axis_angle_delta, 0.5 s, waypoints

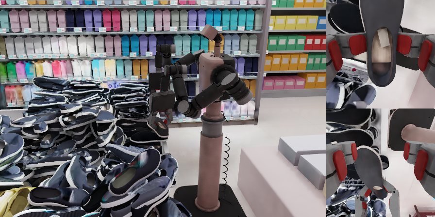R 356 -81 320, 0 16 -99, -100 2 1, 106. L 373 86 271, 7 -30 -95, -96 -29 2, 24. Camera 525 1774 1015, -10 -93 -34, -99 10 0

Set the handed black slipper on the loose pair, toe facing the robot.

right position: 0.0 0.2 0.2; rotation: 0.19 0.44 0.88 0.2; gripper: 10.6
left position: -0.5 -1.0 0.0; rotation: -0.02 -0.06 -1.00 8.6; gripper: 0.2
